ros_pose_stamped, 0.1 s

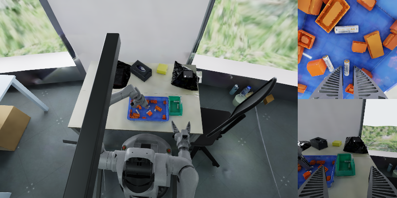R 362 -262 218, 94 -1 -35, 0 -100 1, 119. L 586 14 29, 19 -29 -94, 85 53 1, 28. Camera -133 -47 1361, 52 3 -86, 7 -100 1
right_pose: {position: {x: 0.3617, y: -0.2616, z: 0.2185}, orientation: {x: 0.820, y: 0.003, z: 0.572, w: 0.006}}
right_gripper: {position: 0.1185}
left_pose: {position: {x: 0.5856, y: 0.0144, z: 0.0286}, orientation: {x: 0.476, y: 0.862, z: -0.082, w: 0.154}}
left_gripper: {position: 0.0283}

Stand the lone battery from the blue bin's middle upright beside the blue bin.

right_gripper: {position: 0.1184}
left_pose: {position: {x: 0.5835, y: 0.0146, z: 0.0226}, orientation: {x: 0.477, y: 0.862, z: -0.083, w: 0.152}}
left_gripper: {position: 0.0277}
